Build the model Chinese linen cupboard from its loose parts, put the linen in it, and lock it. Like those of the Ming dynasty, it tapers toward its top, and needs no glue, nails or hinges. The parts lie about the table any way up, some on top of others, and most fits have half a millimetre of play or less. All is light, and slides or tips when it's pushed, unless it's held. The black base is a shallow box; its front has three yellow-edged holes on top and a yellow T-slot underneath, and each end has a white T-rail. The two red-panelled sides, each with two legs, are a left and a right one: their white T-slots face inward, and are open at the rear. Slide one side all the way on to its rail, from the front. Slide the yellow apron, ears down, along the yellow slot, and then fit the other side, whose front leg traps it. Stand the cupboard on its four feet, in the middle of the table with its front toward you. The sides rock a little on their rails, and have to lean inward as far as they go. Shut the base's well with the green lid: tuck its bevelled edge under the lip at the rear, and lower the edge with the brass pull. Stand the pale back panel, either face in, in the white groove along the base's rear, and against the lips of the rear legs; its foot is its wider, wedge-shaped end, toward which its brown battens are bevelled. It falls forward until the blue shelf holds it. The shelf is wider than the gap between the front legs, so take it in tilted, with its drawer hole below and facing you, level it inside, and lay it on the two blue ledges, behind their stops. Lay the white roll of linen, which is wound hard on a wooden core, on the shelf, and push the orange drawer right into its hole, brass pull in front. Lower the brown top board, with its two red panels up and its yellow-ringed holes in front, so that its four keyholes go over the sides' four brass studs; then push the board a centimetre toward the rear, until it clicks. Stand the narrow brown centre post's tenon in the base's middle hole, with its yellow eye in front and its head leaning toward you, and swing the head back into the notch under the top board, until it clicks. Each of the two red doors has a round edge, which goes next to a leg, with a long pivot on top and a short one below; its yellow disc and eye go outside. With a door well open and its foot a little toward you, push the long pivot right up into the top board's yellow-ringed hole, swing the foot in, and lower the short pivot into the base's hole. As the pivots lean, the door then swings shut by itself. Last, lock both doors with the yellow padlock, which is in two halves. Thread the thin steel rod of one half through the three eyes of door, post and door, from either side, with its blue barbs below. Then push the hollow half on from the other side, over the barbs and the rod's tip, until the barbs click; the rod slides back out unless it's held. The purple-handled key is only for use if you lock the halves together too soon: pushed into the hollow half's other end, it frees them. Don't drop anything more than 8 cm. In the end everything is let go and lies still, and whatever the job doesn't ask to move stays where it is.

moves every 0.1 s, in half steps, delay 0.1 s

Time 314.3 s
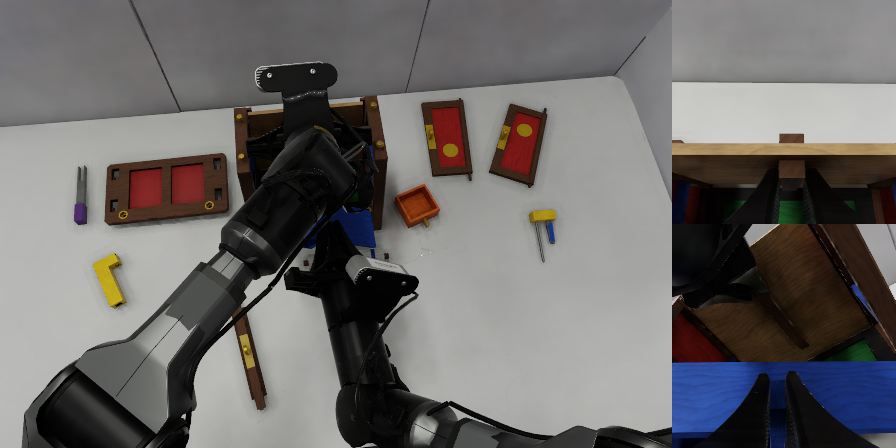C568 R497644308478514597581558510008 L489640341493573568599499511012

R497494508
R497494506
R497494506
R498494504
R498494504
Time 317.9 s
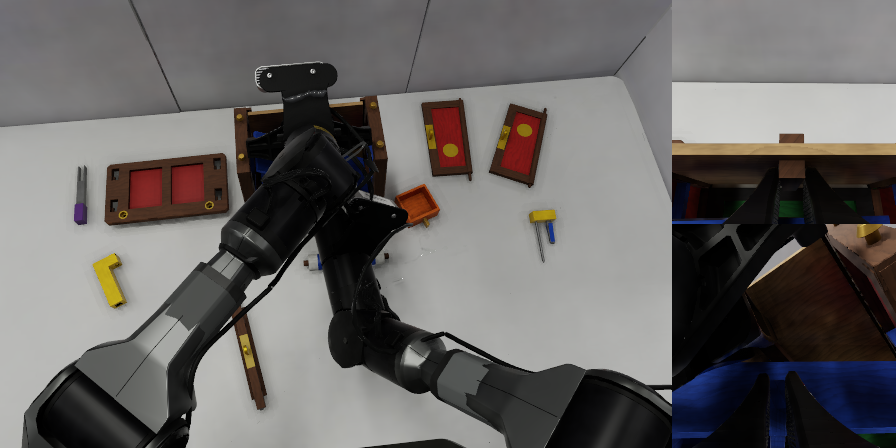C568 R494642327478511597580559511008 L489640341493573568599499511012

hold
hold
hold
hold
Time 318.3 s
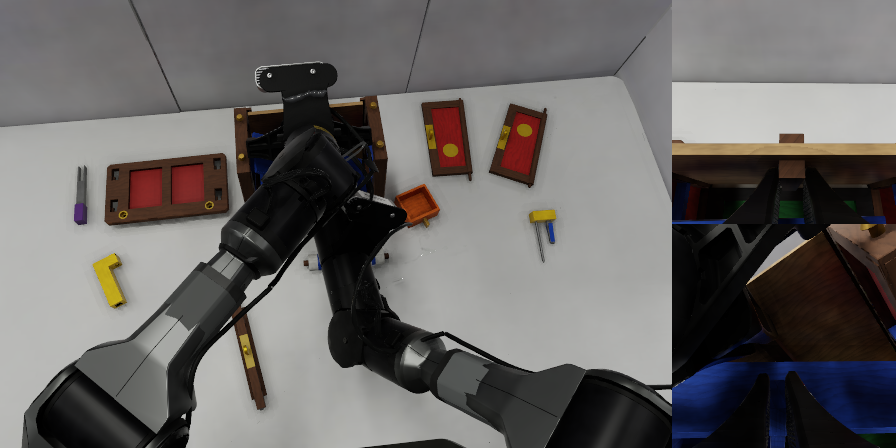C568 R494643327477512597580559511008 L489640341493573568599499511012

L500500500500500500514
L500500500500500500508
L500500502500500500505
hold
hold
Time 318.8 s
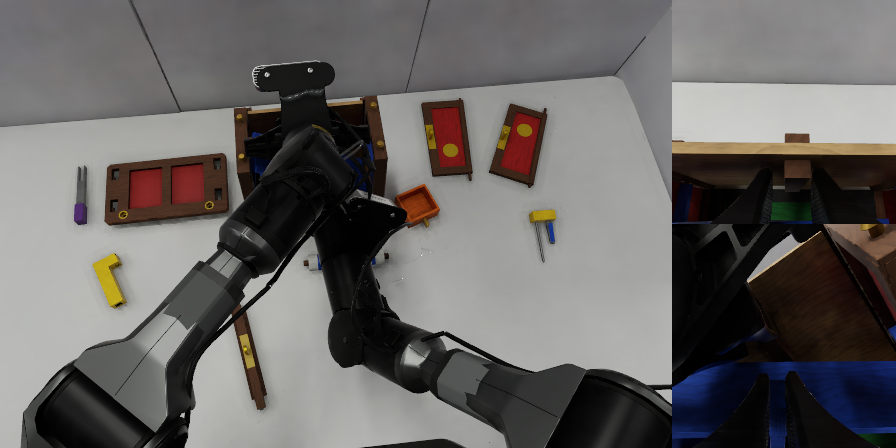C568 R494643327477512597580559511008 L489640341493573567599499512020

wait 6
L505484484
L509466471502502500500
L510452453
L507444442
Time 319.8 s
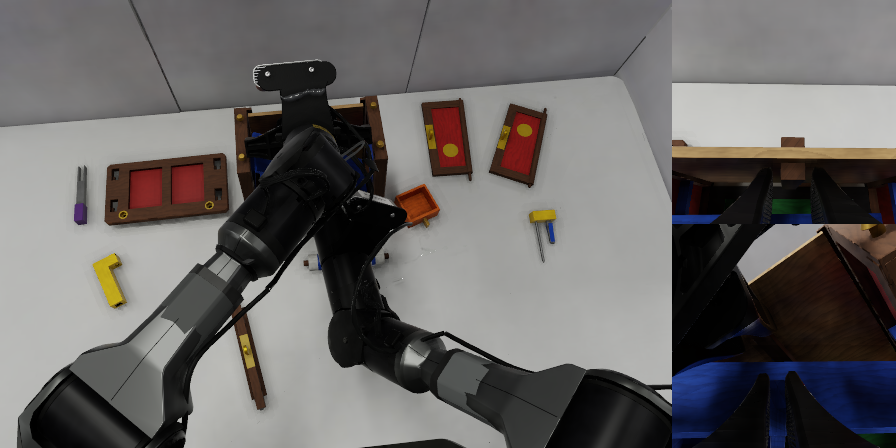C568 R494643327477512597580559511008 L490637339494573568599498511019

L482440456504498500500
L456436472510498499500
L457454486508498499500
L446466503512500497500
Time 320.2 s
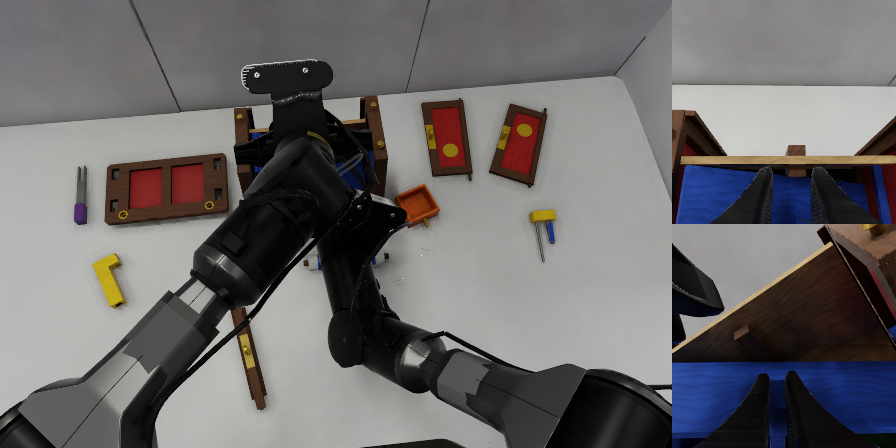C568 R494643327477512597580559511008 L488627333495571570599497510019

L432474516516500497500
L420476523520502498500
R502492504500502500494 L414474521522502496500
R503482506 L415474513523504494500
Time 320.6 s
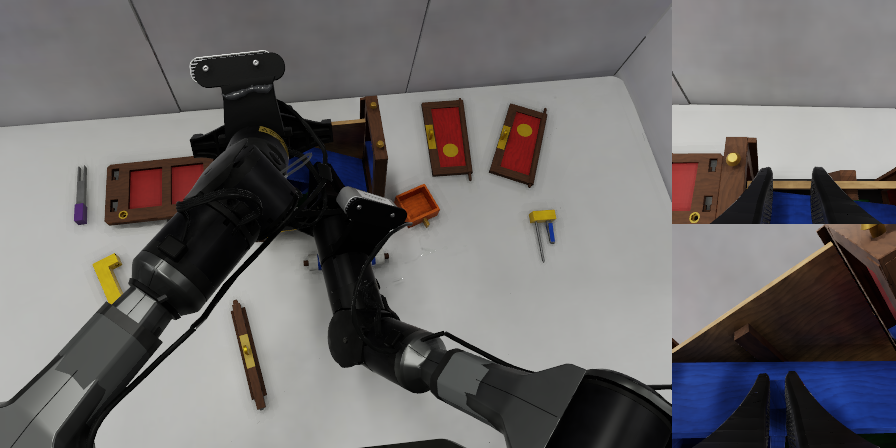C568 R494643327477512597580559511008 L479624334496567574599495510019

R505476508500504500494 L415474507523506494500
R505480506 L446482503514506495500
R505478506 L446486493514506495500
R503478508 L439492485514508495500
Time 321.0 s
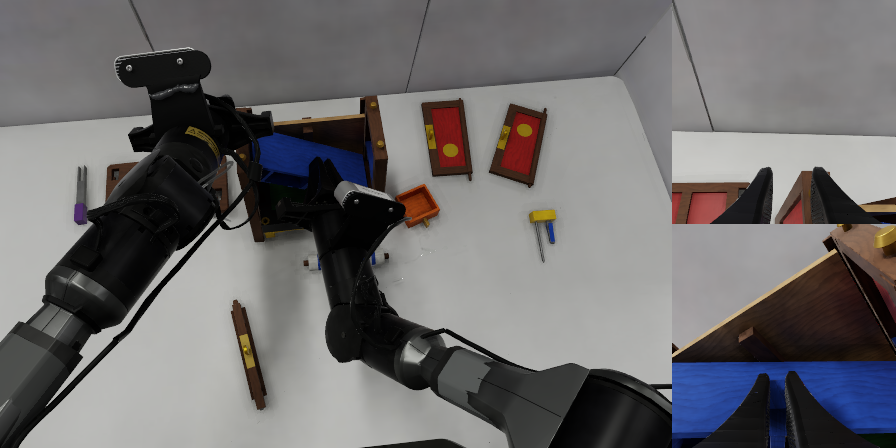C568 R494641328478512597581557511008 L463620336499558581599491508019

R503476510 L426494478517508493500
R503480506 L445494485512506495500
R503480506 L450498476512506495500
R501480506500502502494 L449502462513508493500
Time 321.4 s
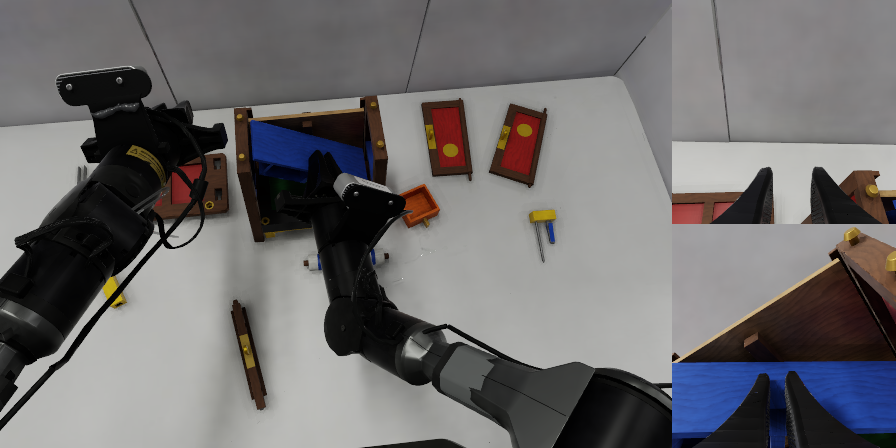C568 R494639329479512597581557511008 L452620334503553585599488505019

R501478508 L440508451513510491500
R503480506 L457504464509508493500
R506492504500502498494 L466508457509508493500
R508500505501502494494 L469512443509510491500
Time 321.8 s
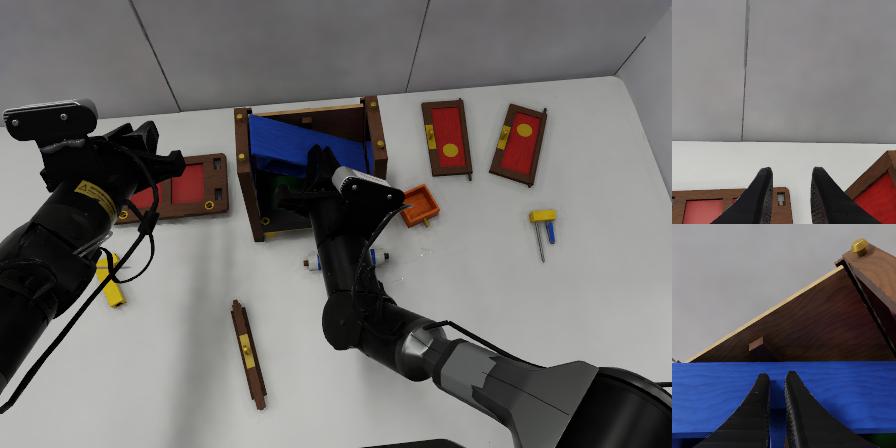C568 R494638330479513597582557510008 L443621328507548587599484501019

R508508505499502490494 L464518431509512487500
R508506505499502492494 L474512450507508491500
R508508505499502490494 L487512445507510489500
R508508505501502490494 L494514431509514487500
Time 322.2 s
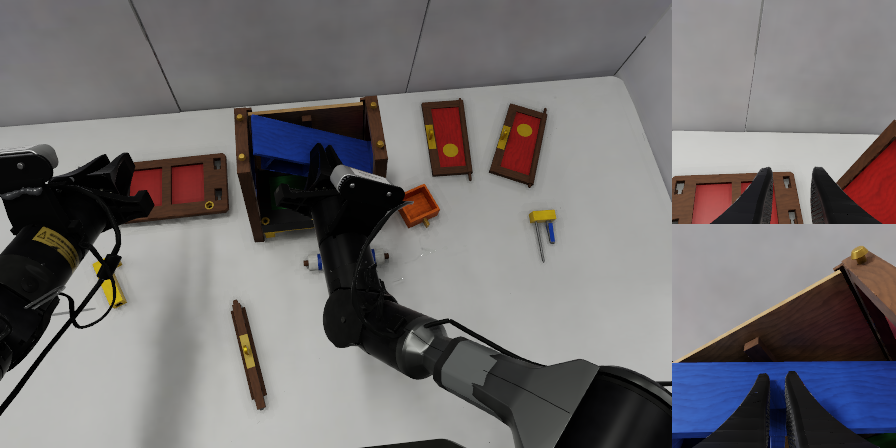C568 R495638331480513597585552511008 L437623318513544589598479496019

R508510505501502486494 L493518415512516483500
R506506503501502490494 L497512440507512489500
R500508500501502486494 L513502439511518487500
R492512497502502482494 L526494430515524485500
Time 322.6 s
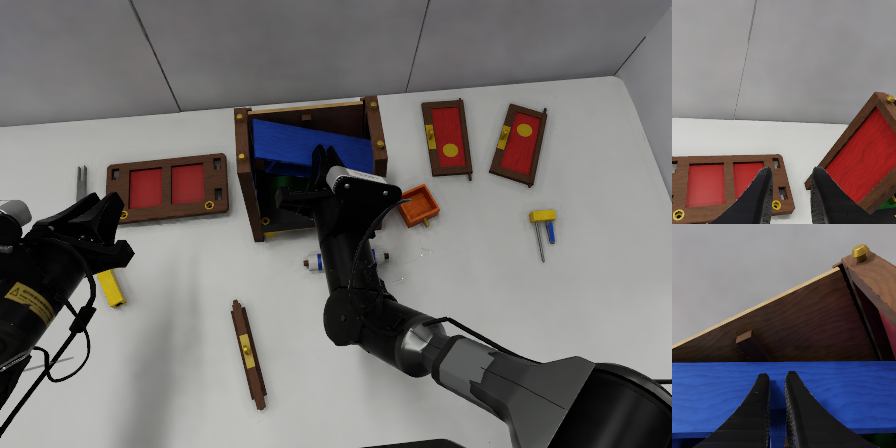C568 R495640331480514597588547511008 L435625308521539590596473490019

R490514497502500482494 L528496430513524483500
R492516497504502480494 L536492427515524483500
R492516499504502478494 L543488425516526481500
R492516499502502480494 L540488429513524483500
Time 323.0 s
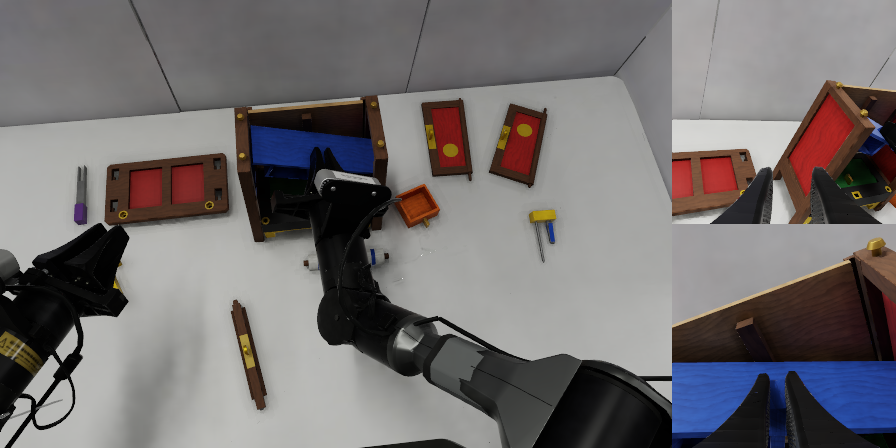C568 R494641332482515597592537512008 L438624298534530589591467477019

R494514499502502480494 L536492435511520485500
R494514497502502482494 L529498442507516487500
R496512498501502484494 L524502450505512486500
R498512498501502488494 L522502458503510488500
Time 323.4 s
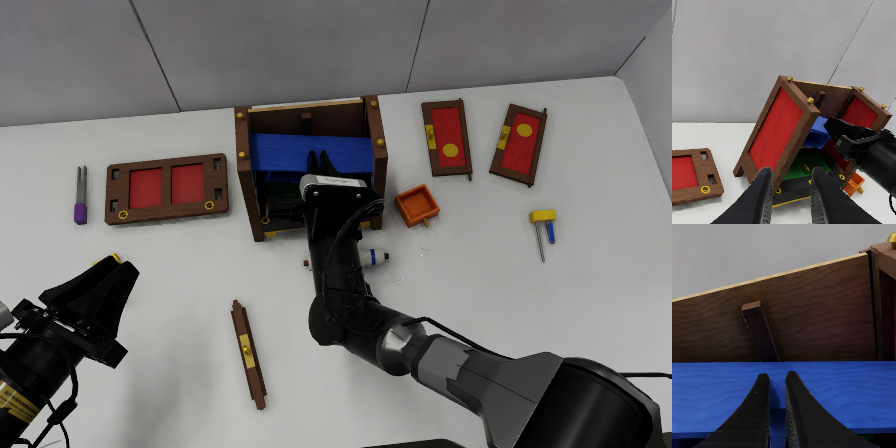C568 R493644332484515597596525512008 L444622287546519587585462463019

R498508498501502490494 L517502465503508490500
R496512498501502486494 L512504477501506494500
R494514497502502482494 L509504485
R496516498502502482494 L507504491
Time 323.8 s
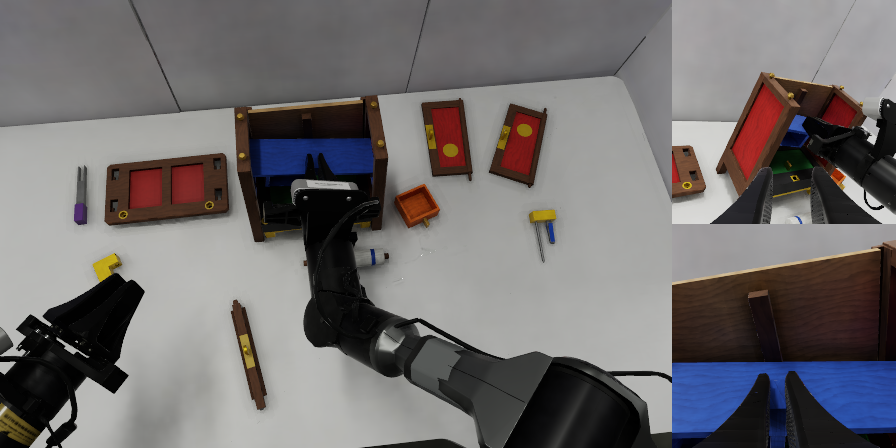C568 R492645331485516598598517513008 L446622283549516585582460460019

R496518500502502480494 L507504493
R496518500504502480494 L505504492
R494518499502500480494 L505504492
R496512498501500486494 L505504492
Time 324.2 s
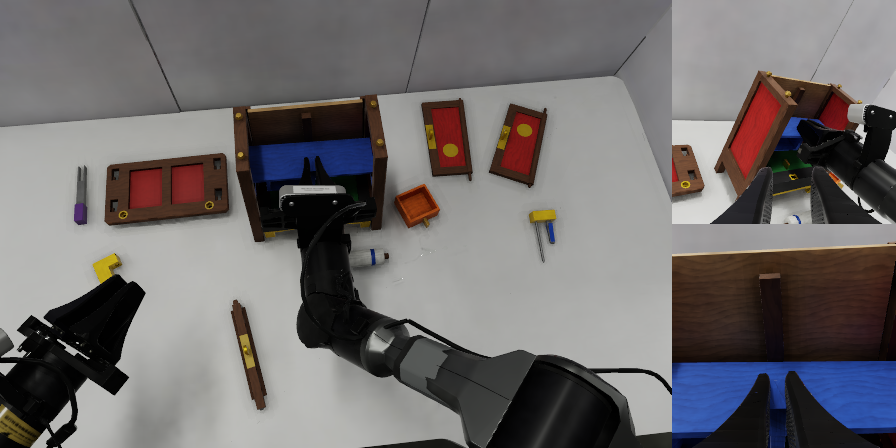C568 R491648332486516598599505513008 L446622283550516585582459460019

R498508498501500494494 L502502496
R500504498
hold
hold
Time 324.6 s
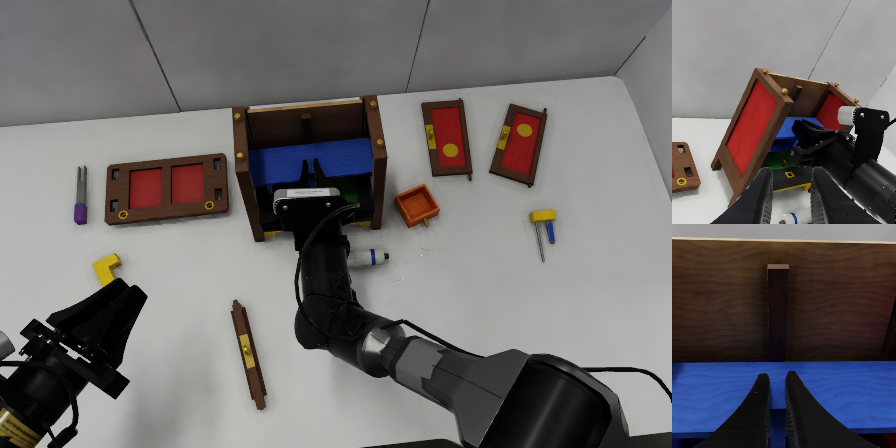C568 R490649332487516598599501513008 L446623282551516585581459459019

hold
hold
R502506500
R508510503
R508512503
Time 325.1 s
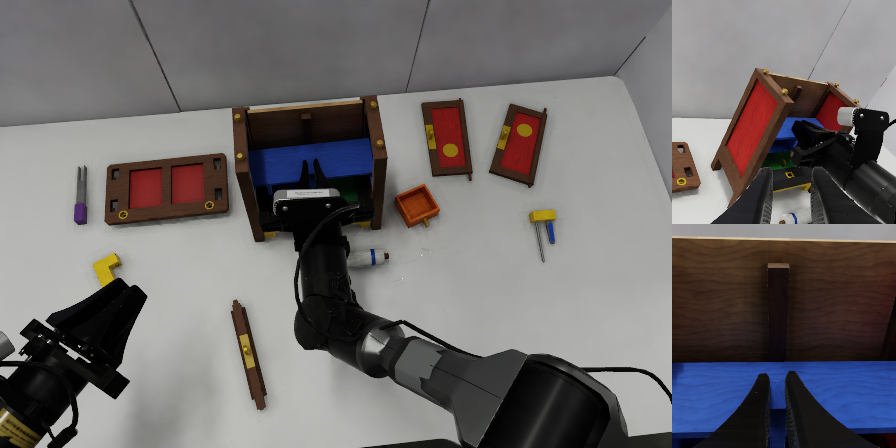C568 R490649331487516598599501513008 L446623282551516585581458459019

R506510503
R504508502
R504506502
R504506502
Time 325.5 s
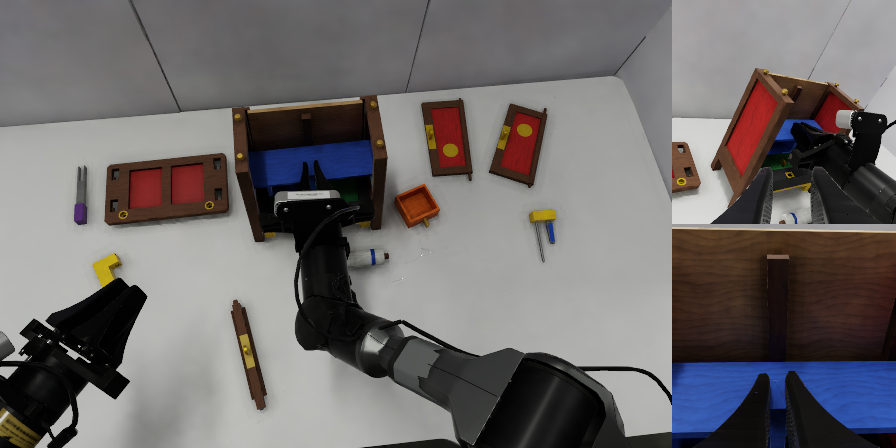C568 R490650331487516598599501513008 L446623282551516585581458459019

R504504502
R504504502
R504504502
R504504502
R504504500
R504504500
R504504500
R504504500
R504504500
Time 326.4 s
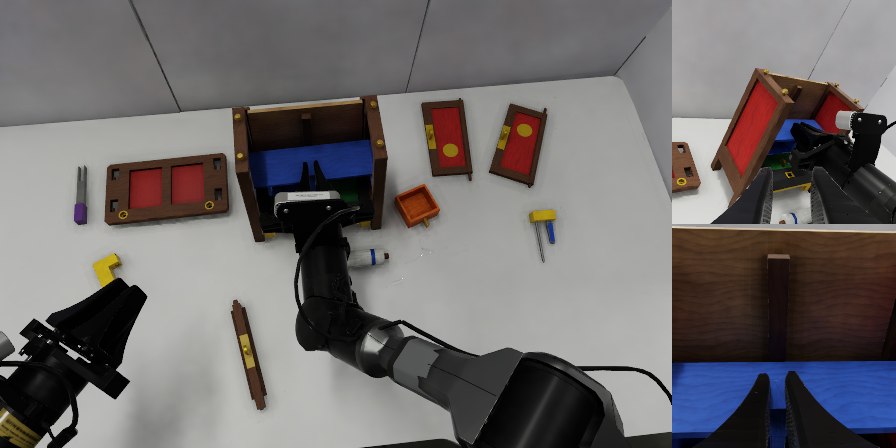C568 R490650332486515598599501514008 L446623282551516585581458459019

R502504500
R502504500
R502502500
R502502500
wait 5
R502502500498502500520
R502502500498502500520
R500500500498500500514
R490496495
R488494495
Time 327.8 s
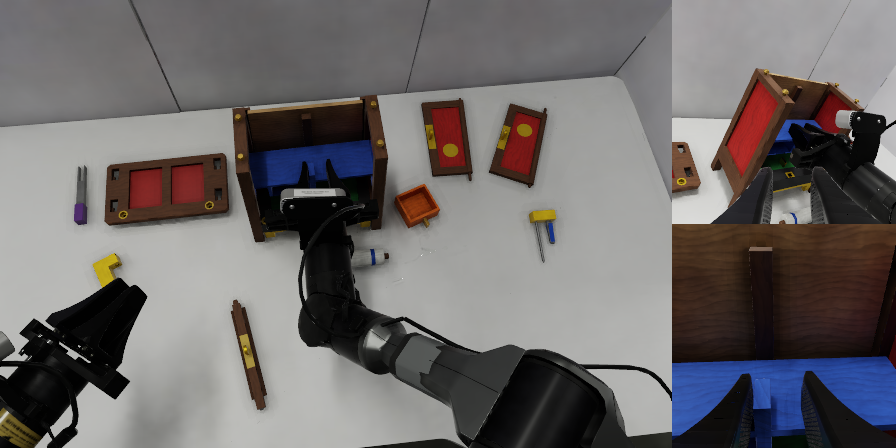C568 R492651332488517598599502511026 L446623282551516585581458459019

R488496495
R490496495
R492484477
R491472459
R495466439
R502462430
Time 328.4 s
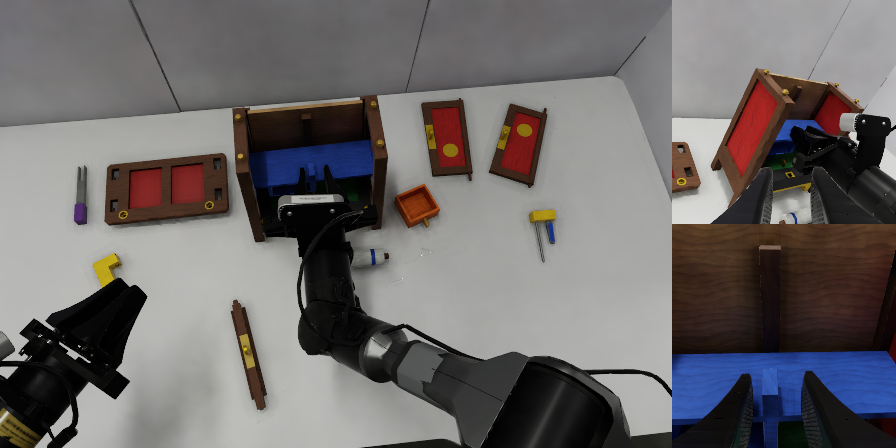C568 R491650329487518597599501513026 L446623282551516585581458459019

R513464423
R519464419506502501500
R520468431
R543476462502488502500
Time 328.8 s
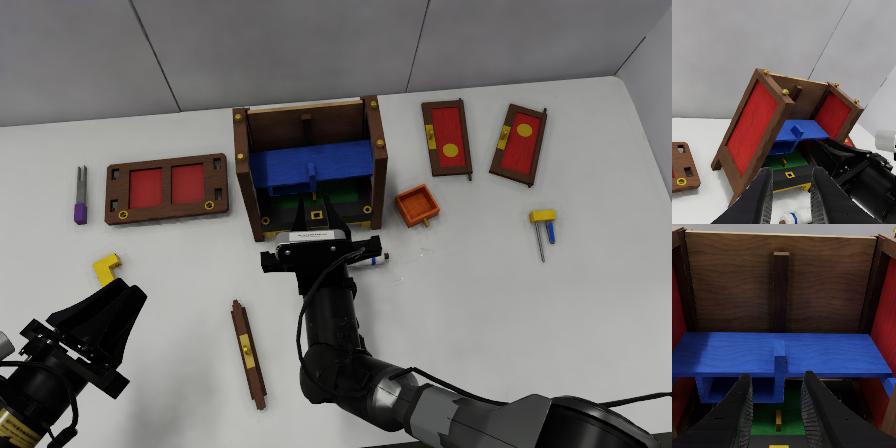C568 R492647316485518597599499515026 L446623282551516585581458459019

R567486486500476502500
R556488499500478502500
R549508508492476501500
R551524512486474501500
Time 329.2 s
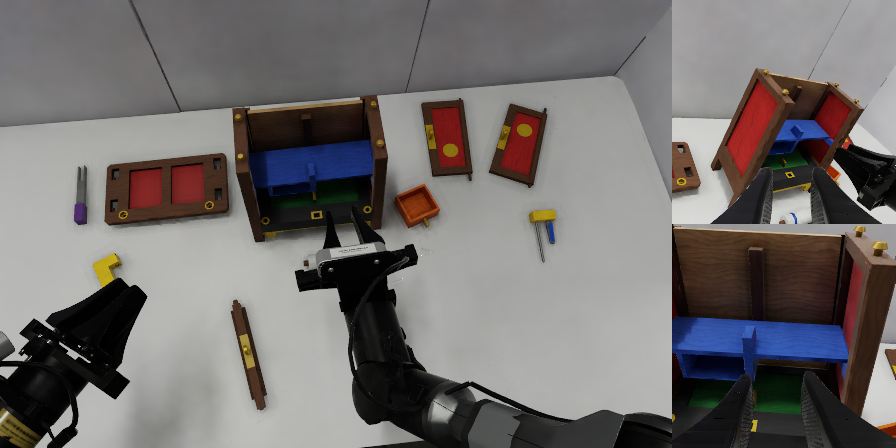C568 R501646312477520595597500523026 L446623282551516585581458459019

R545526510486478501500
R547534510482482498496
R549538510478484498500
R551544510476484496500
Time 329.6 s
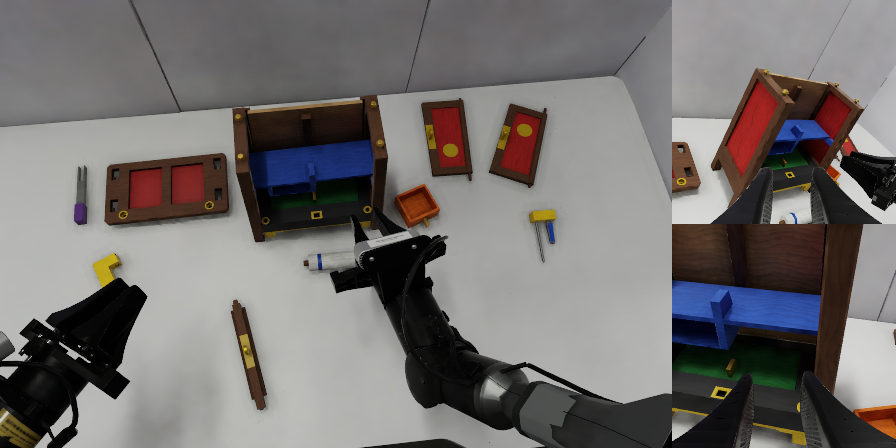C568 R509652314466531589593502536024 L446623282551516585581458459019

R555550515476490494500
R555550519479492492500
R558552523479494490500
R541538518487496493500
